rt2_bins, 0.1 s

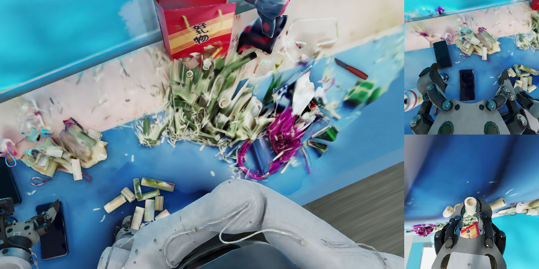R 306 160 22, 36 -9 -93, 59 79 15, 26. L 447 352 179, 76 -21 -62, -24 -97 3, 121. Camera 226 -12 1148, 22 -10 -97, -40 -91 0

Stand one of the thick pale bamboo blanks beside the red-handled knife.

0 128 128 140 128 128 128 255 128 128 128 128 128 128 0
